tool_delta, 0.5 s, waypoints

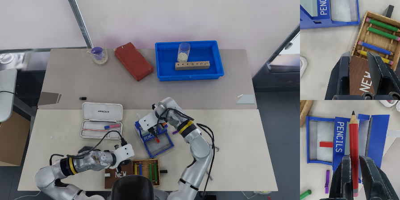R 12 875 289, -30 95 -7, -55 -11 83, 9. L -86 898 149, 53 82 21, 38 -1 -92, 21. Camera 1039, 0 91 42, 100 0 0

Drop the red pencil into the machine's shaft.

R484515529494499512491 L500500500500500500499
